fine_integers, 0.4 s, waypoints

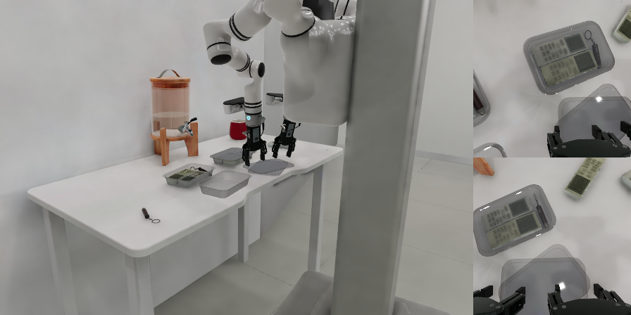R 205 -195 44, 19 3 -98, -38 -92 -10, 62. L 252 -72 45, 4 -17 -98, -37 -92 14, 62. Camera -394 1014 425, 53 -80 -28, -83 -56 0
20461,-19481,4432,-30011,6062,-2729,6151,25198,-7193,4533,29279,-5623,1065,6154

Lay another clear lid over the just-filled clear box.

20359,-19323,3257,-29999,6030,-2682,6196,25298,-7190,3439,29275,-5590,1098,6178
